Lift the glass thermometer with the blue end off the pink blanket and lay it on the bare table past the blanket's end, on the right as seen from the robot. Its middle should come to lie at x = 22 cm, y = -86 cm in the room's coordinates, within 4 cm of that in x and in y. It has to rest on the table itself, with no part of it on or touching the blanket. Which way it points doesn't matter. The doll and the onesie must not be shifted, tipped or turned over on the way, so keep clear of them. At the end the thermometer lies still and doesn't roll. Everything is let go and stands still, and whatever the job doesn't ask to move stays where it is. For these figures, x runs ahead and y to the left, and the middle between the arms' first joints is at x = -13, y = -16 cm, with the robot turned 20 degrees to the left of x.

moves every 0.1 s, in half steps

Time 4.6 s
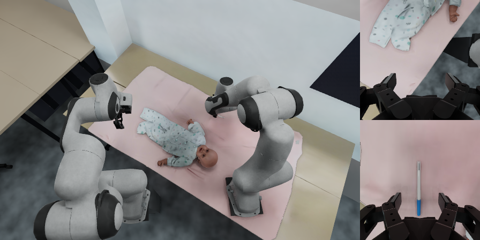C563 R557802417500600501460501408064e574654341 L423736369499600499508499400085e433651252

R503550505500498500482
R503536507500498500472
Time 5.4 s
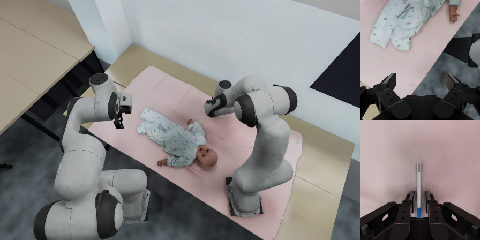C563 R557809418500600501460501408018e573658346 L423736369499600499508499400085e433651252

R504500503
R504500503
R504500503
R504500501
R504500501
R504500501
hold
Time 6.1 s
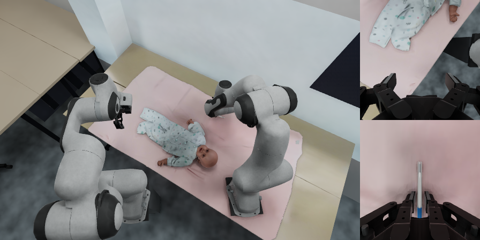C563 R557809418500600501460501408017e573658346 L423736369499600499508499400085e433651252

R502500500500498500483
R500500500500500500483
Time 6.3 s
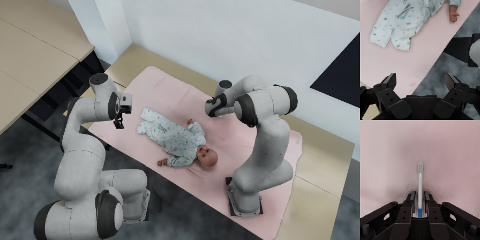C563 R557809418500600501460501408011e573658346 L423736369499600499508499400085e433651252

R500500500500500500485
R500500500500500500493
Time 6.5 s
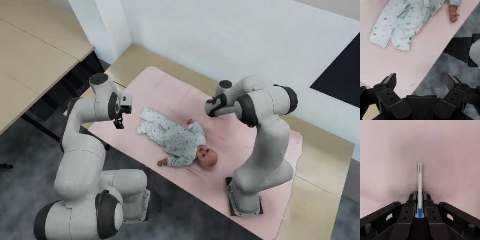C563 R557809418500600501460501408008e574658346 L423736369499600499508499400085e433651252

R500500500500500500493
R500500500500500500493
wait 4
R498486500
R498470500
R500436498
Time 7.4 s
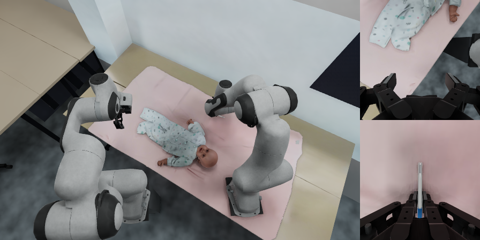C563 R557808419500600502461502408008e574658345 L423736369499600499508499400085e433651252

R501402496
R502410490
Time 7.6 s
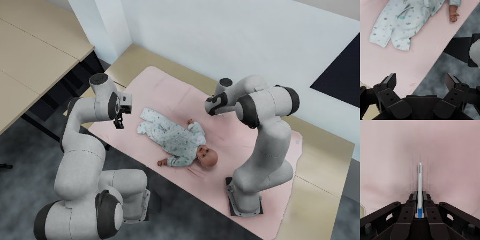C563 R557803420499600503461502408008e574656343 L423736369499600499508499400085e433651252

R502428486
R505458481
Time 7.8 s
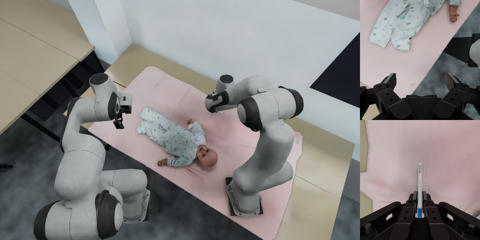C563 R556798421499600503461503408008e575654340 L423736369499600499508499400085e433651252

R506480477
R507490473
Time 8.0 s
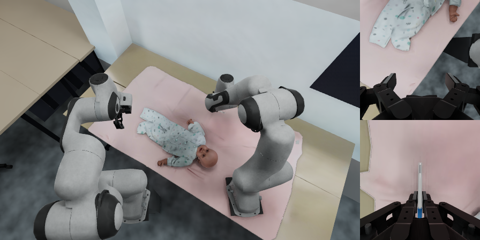C563 R557797421499600503461503408008e575653339 L423736369499600499508499400085e433651252

R506490475
R506488479
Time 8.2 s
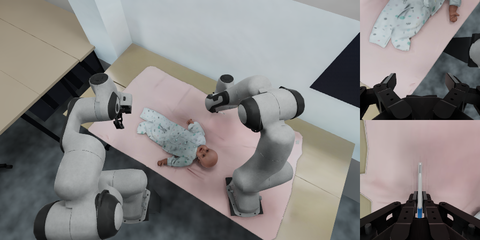C563 R557798419500600502461501408008e575653339 L423736369499600499508499400085e433651252

R504486487
R501488492
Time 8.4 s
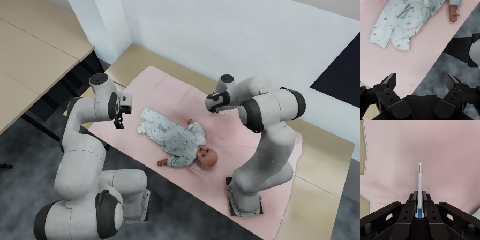C563 R557797418500600501461501408008e575652338 L423736369499600499508499400085e433651252

R500492498
hold
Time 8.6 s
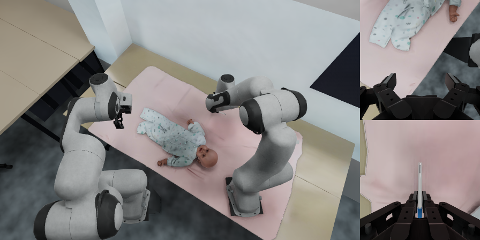C563 R557796418500600501461501408008e576652337 L423736369499600499508499400085e433651252

hold
R500504502
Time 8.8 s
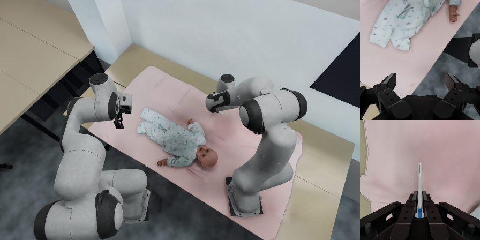C563 R557796418500600501461501408008e576652336 L423736369499600499508499400085e433651252

R500504502
R500504502
R500504502
R500504502
R500504502
R500504502
R500504502
R522502489
R544500479
R571498465
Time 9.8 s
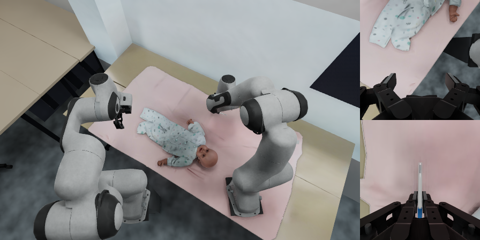C563 R560797416500600500460500408008e577651336 L423736369499600499508499400085e433651252

R586490458
R590482456
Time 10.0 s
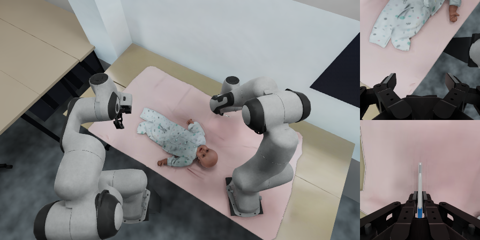C563 R566797413501600498459499409008e578651335 L423736369499600499508499400085e433651252

R589478454506496501492
R585476451508496501492
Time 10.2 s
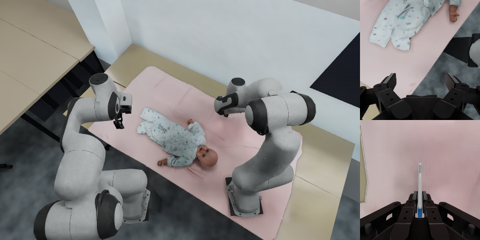C563 R573797410501600498459498409008e580649333 L423736369499600499508499400085e433651252

R581478453508496501492
R581478451508496501492
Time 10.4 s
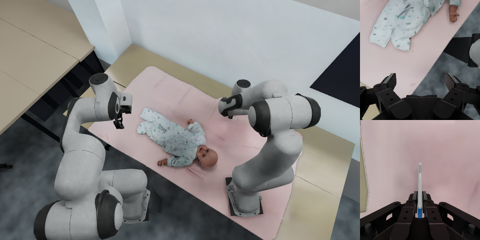C563 R579796406501600498459498409008e582648330 L423736369499600499508499400085e433651252

R583480451508498501492
R581480453508498501492
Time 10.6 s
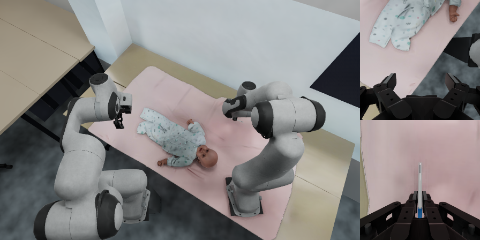C563 R586796402501600498459498409008e584647327 L423736369499600499508499400085e433651252

R583480453508496501492
R583482451508496501492
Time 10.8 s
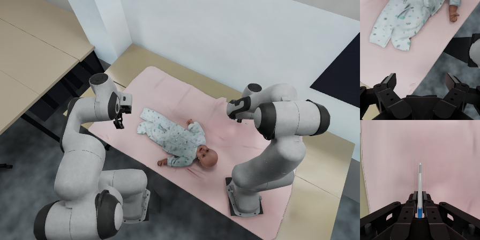C563 R592795399500600498459498409008e586646324 L423736369499600499508499400085e433651252

R581482453508496501492
R581482453508496501492
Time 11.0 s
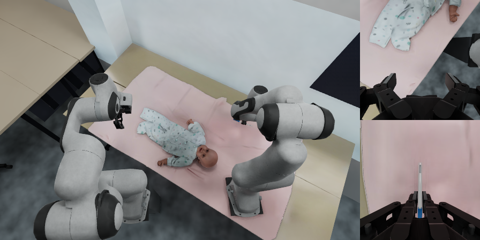C563 R598795395500600498459498409008e587645322 L423736369499600499508499400085e433651252

R583482451508496499492
R581484453508496499492
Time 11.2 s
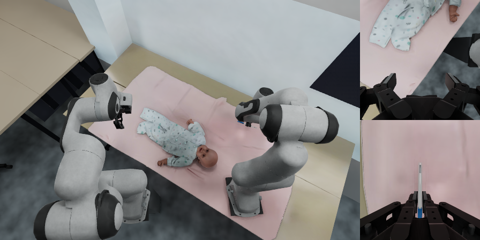C563 R604794391500600498459498409008e589644319 L423736369499600499508499400085e433651252

R581484453508496499492
R579484452508496501492
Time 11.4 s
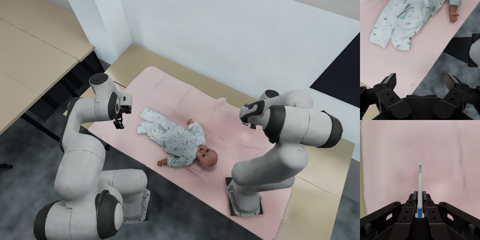C563 R610794388500600498459498409008e590644317 L423736369499600499508499400085e433651252

R579486454508496501492
R579486452508496499492
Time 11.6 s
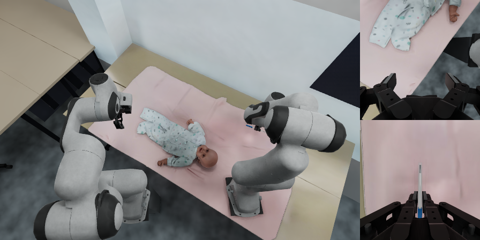C563 R617793384500600498459498409008e592643315 L423736369499600499508499400085e433651252

R581486451508498499492
R577488452508498499492
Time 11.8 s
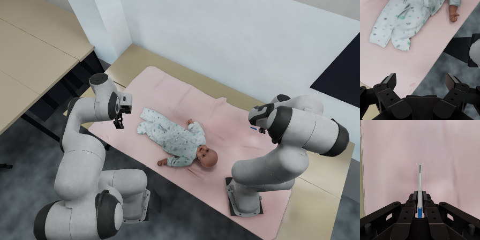C563 R623793380500600498459498409008e593643313 L423736369499600499508499400085e433651252

R577488452508496499492
R579488452508496499492
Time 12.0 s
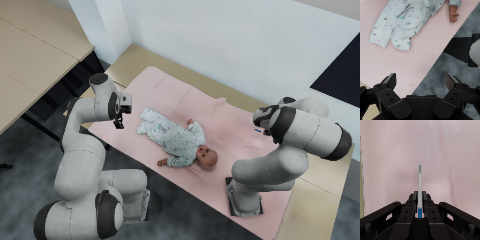C563 R629793376500600498459498409008e594643311 L423736369499600499508499400085e433651252

R577488454508496499492
R579490452508496499492
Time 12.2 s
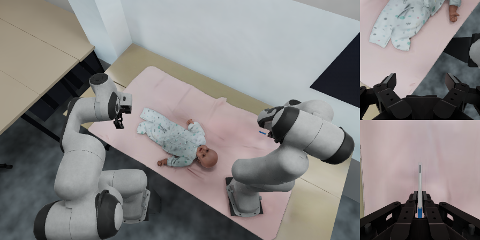C563 R635793372500600498459498409008e595643310 L423736369499600499508499400085e433651252

R579492450508496499492
R577492452508496499492
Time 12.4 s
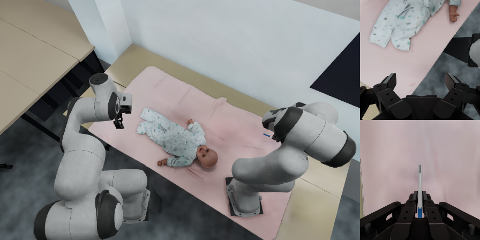C563 R641793368499600498459498409008e597643309 L423736369499600499508499400085e433651252

R579492452509496497492
R581492455507496497492
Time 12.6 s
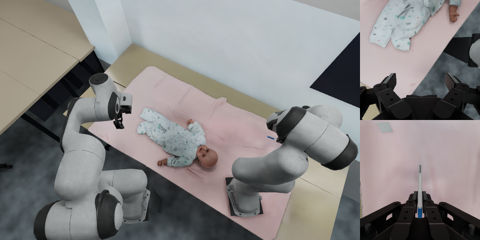C563 R646793364499600499459498409008e598643308 L423736369499600499508499400085e433651252

R580494457507498497492
R585496455507498497492
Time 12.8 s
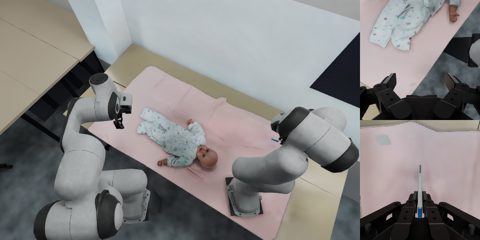C563 R651792360499600499459499409008e599643307 L423736369499600499508499400085e433651252

R588498456505496497492
R588502456
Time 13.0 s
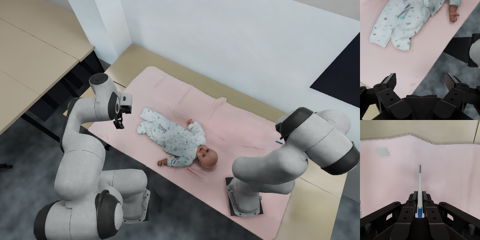C563 R657792356499600500460500408008e600643306 L423736369499600499508499400085e433651252

R590506456
R593510455
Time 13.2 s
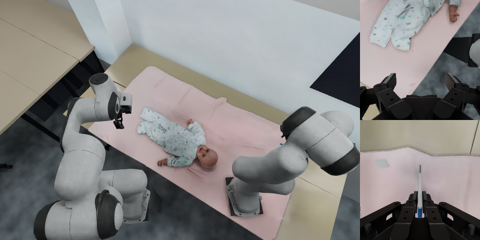C563 R662792352499600501460500408008e601643306 L423736369499600499508499400085e433651252

R593512455
R593514453
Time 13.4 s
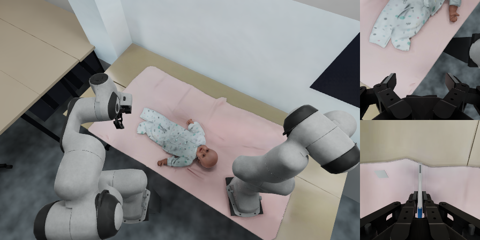C563 R668792348499600501460501408008e602644308 L423736369499600499508499400085e433651252

R595516451
R593518451
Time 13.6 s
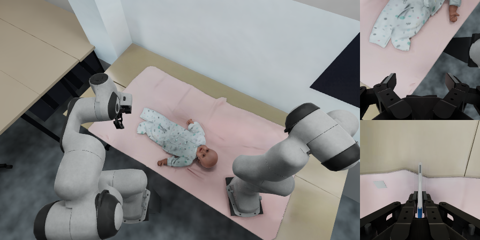C563 R674793344499600501460501408008e605645311 L423736369499600499508499400085e433651252

R594522449
R594524447
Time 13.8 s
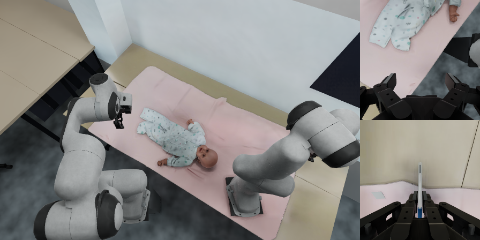C563 R680794340500600501460501408008e607646313 L423736369499600499508499400085e433651252

R591526450
R589534452
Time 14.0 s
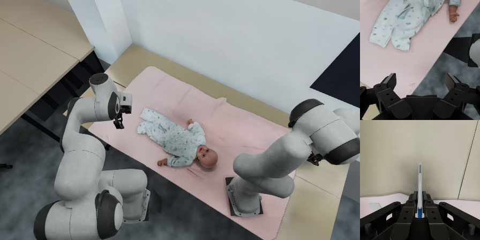C563 R684795336500600501460501408008e609647315 L423736369499600499508499400085e433651252

R584540459
R575542466
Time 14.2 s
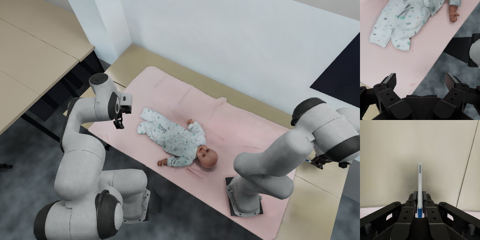C563 R691797331501600501460501408008e614649318 L423736369499600499508499400085e433651252

R563538474
R552538482
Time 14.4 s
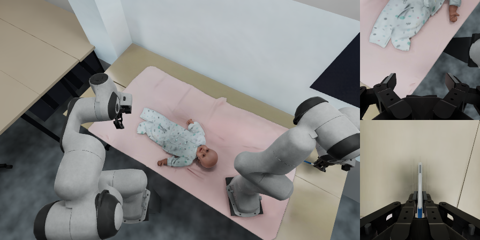C563 R694799329500600501460501408008e617651320 L423736369499600499508499400085e433651252

R542536491
R535532496
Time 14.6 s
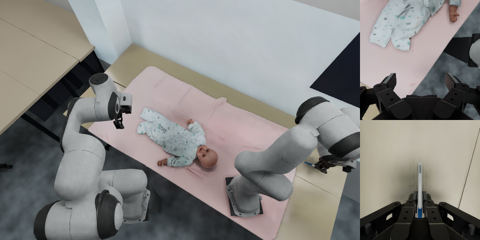C563 R696802327500600500460500408008e620653322 L423736369499600499508499400085e433651252

R531528497
R529524499
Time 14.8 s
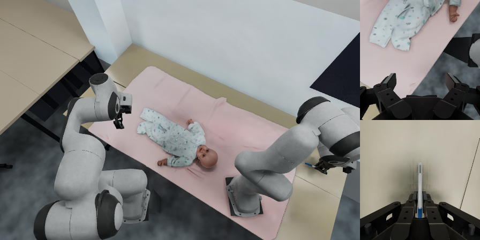C563 R697804326499600500461500408008e622655323 L423736369499600499508499400085e433651252

R524522500
R522524502
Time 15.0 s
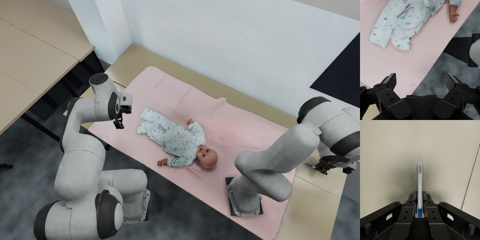C563 R698805326499600500461499408008e623656324 L423736369499600499508499400085e433651252

R522522502
R520520503
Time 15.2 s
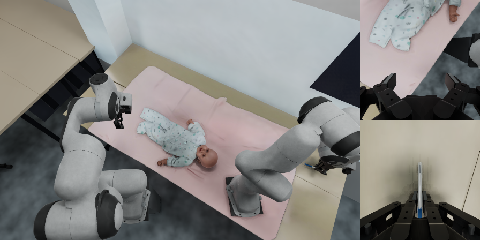C563 R698806326498600500461499408008e624656324 L423736369499600499508499400085e433651252

R522518504
R520514503
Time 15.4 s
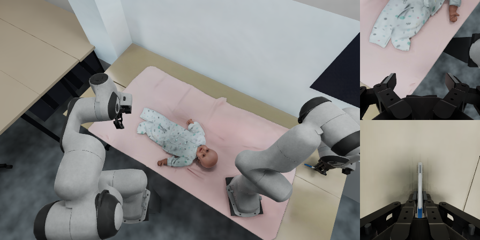C563 R698807326498600500461499408008e625657325 L423736369499600499508499400085e433651252

R520510503
R520506503
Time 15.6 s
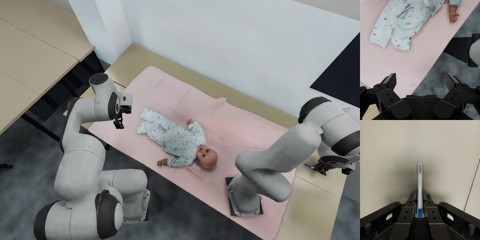C563 R698808326498600500461499408008e625657325 L423736369499600499508499400085e433651252

R520504503503500494492
R520504503503500494492
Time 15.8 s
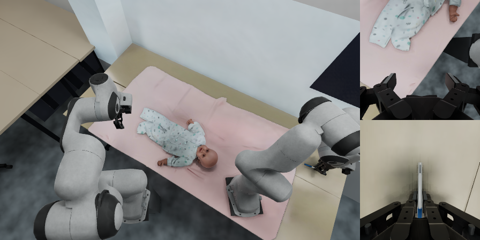C563 R699808326498600501461500408008e625657325 L423736369499600499508499400085e433651252

R518504501
R512506500
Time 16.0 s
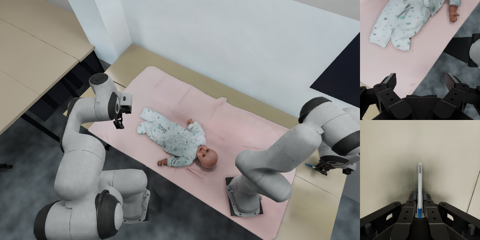C563 R700808326499600501461501408008e626658325 L423736369499600499508499400085e433651252

R506504499
hold
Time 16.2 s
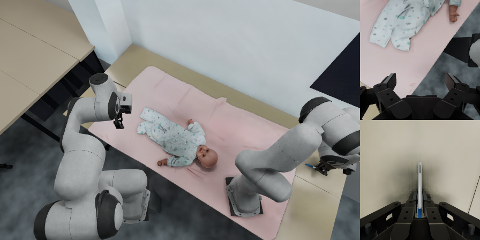C563 R701808326500600501461501408008e626658325 L423736369499600499508499400085e433651252

hold
hold
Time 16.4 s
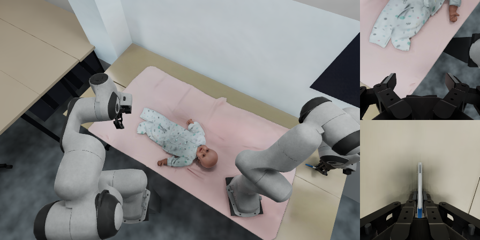C563 R701809326500600501461501408008e627659326 L423736369499600499508499400085e433651252

hold
R498498502500500500514
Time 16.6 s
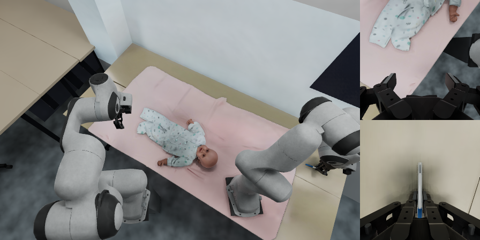C563 R701809326500600501461501408008e627659326 L423736369499600499508499400085e433651252

R498498502500500500513
R498498502500500500513
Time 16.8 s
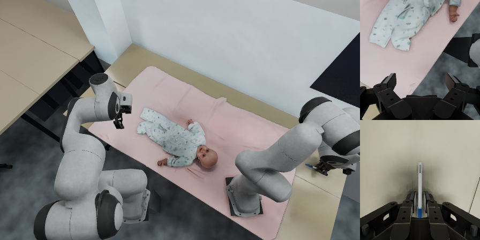C563 R701809326500600501461501408016e627659326 L423736369499600499508499400085e433651252

R498498500500500500506
hold
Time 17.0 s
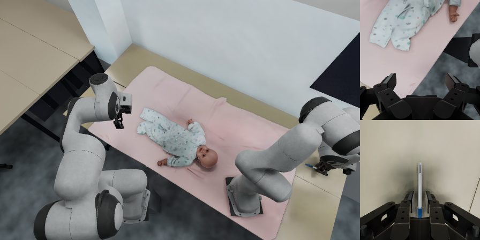C563 R701809326500600501461501408021e627659326 L423736369499600499508499400085e433651252

hold
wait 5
R498486500500500500521
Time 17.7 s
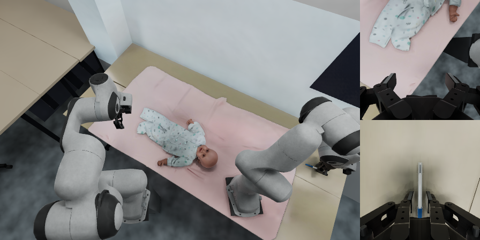C563 R701809326500600501461501408023e627658326 L423736369499600499508499400085e433651252

R498474500500500500521
R498436500500500500540
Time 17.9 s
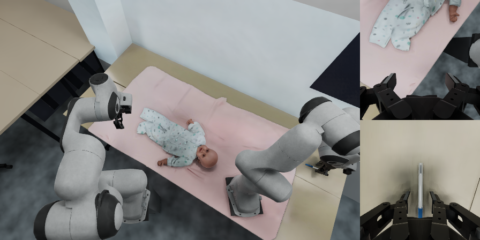C563 R701808326501600501461501408037e626658325 L423736369499600499508499400085e433651252

R496402499500500500535
R490368500502502502540
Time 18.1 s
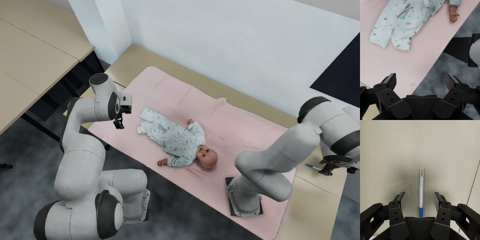C563 R704802326503600500462501407054e623655323 L423736369499600499508499400085e433651252

R479346503503504505535
R471382501503504507527
